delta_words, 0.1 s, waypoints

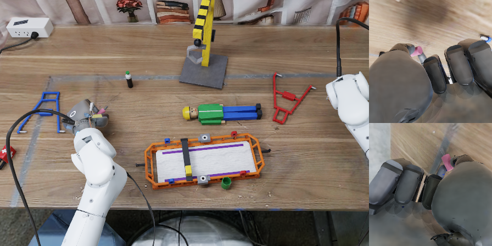R 508 839 555, 46 85 -27, -43 -5 -90, 10, tips -31 -159 223, -28 -177 225, -10 -145 132, 11 -149 125, 27 -153 115. L -264 835 542, 23 86 46, -87 -3 49, 11, tips -24 155 230, -25 174 231, -4 146 139, 19 148 135, 33 153 123. Camera 879, 0 86 52, 100 0 0

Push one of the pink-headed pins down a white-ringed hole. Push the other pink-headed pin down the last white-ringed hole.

R left 60 up 20 near 50 tipnear 1 ccw 10 tipleft 19 close 10m500500500 L right 50 up 10 near 20 tipaway 5 cw 21 tipleft 9 close 11m500500500
